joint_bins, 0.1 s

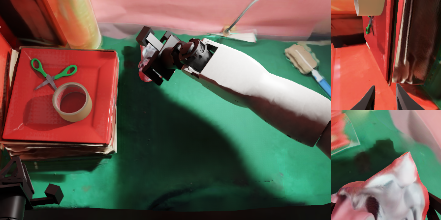R joints -48 -26 74 79 -43 -38 7, 649 71 32, 40 52 -76, 84 -53 8, 89. L joints -52 17 18 -132 -67 5 17, 337 380 125, 92 9 -39, -39 0 -92, 26. Camera 166 49 946, 34 -1 -94, -3 -100 0

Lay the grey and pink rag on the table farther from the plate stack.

128 128 128 128 128 128 129 253 128 128 128 128 128 128 128 72
